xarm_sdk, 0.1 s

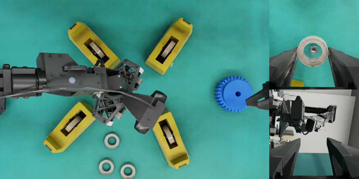R -14 -226 234, -25 96 12, -7 -14 99, 37. L -4 36 64, -14 -21 -97, -87 50 1, 39. Camera -1 13 722, 2 0 -100, 1 -100 0
right.set_servo_cartesian([-14.1, -226.2, 234.3, 83.1, 6.1, -166.1])
right.set_gripper_position(475)
left.set_servo_cartesian([-3.8, 36.3, 64.5, 179.3, -14.7, -119.8])
left.set_gripper_position(506)

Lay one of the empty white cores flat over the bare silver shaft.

right.set_servo_cartesian([-11.2, -224.3, 230.2, 83.9, 4.8, -166.4])
right.set_gripper_position(481)
left.set_servo_cartesian([-5.3, 38.3, 48.2, 178.5, -13.6, -119.8])
left.set_gripper_position(416)
